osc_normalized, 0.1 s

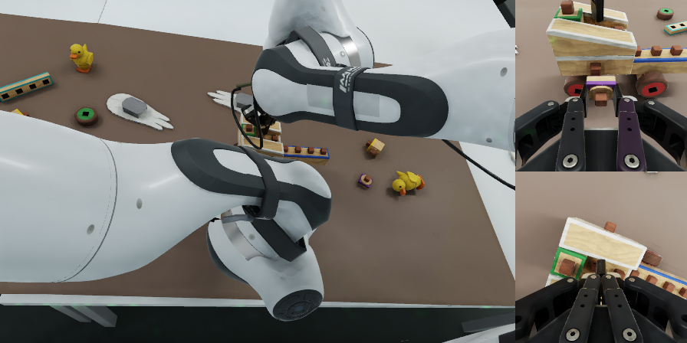R 481 -108 140, 6 1 -100, 40 -92 2, 0. L 383 -113 91, 86 2 -50, 1 -100 -1, 31. Camera 8 11 714, 52 -15 -84, -2 -99 16

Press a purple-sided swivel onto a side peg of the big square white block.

[0.000, 0.000, 0.000, 0.000, 0.000, 0.000, 1.00, 0.003, 0.001, 0.001, 0.000, 0.000, 0.000, -0.08]
